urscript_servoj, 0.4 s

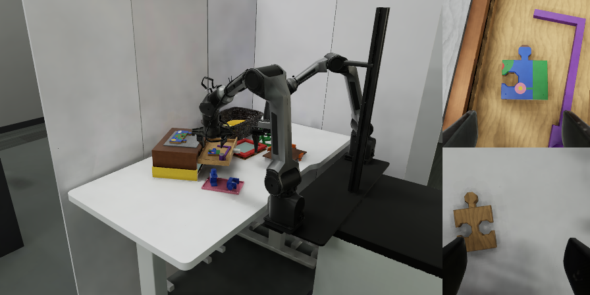R joints 39 111 -70 30 49 -91, 251 -1 78, -14 40 -90, 93 36 2, 70. L joints -8 97 -62 -32 37 70, 378 166 128, 33 -42 -85, -79 -62 0, 59. Camera -441 1112 636, 59 -71 -38, -77 -64 1
servoj([0.6874, 1.9414, -1.2147, 0.5266, 0.8504, -1.5872]) # right
rq_move(75) # right
servoj([-0.1411, 1.7002, -1.0757, -0.5613, 0.6508, 1.2143]) # left
rq_move(105) # left

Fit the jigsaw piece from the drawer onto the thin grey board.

servoj([0.7176, 1.9623, -1.1220, 0.5956, 0.8059, -1.7370]) # right
rq_move(74) # right
rq_move(104) # left
